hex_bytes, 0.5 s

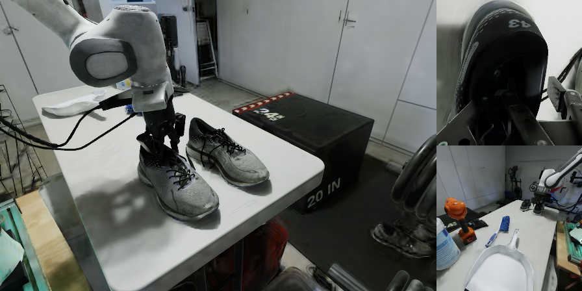R -139 375 567, 6 100 7, 63 -10 77, 40. Camera 436, -1 53 85, 100 3 0

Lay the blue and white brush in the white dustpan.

7FB7FB7F98008008008DD
